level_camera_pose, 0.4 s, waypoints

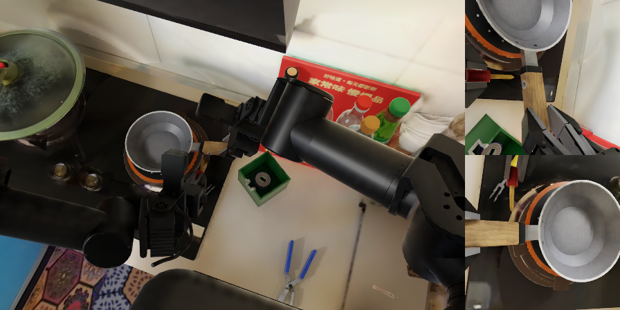R -11 747 326, -40 91 10, 21 -1 98, 30. L -84 770 253, 21 70 69, 97 -10 -20, 14. Camera 886, 0 93 38, 100 0 0
R497687332460591510521499598030 L479692313521570569597490480014

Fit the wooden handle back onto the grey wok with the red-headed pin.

R495688331459591510522500597000 L479692313522569569597490478000
